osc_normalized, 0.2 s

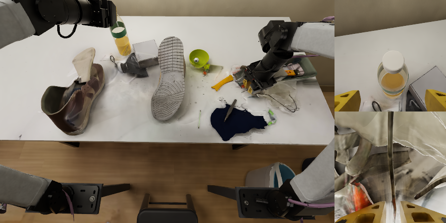R 380 -299 18, -1 0 -100, -92 -38 0, 12. L 509 209 221, 79 -15 -59, -18 -98 1, 58. Camera 57 2 542, 39 1 -92, 2 -100 -1

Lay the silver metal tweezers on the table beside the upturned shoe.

[0.006, -0.003, 0.006, 0.000, -0.005, 0.002, 0.93, 0.000, 0.000, 0.000, 0.000, 0.000, 0.000, -0.23]
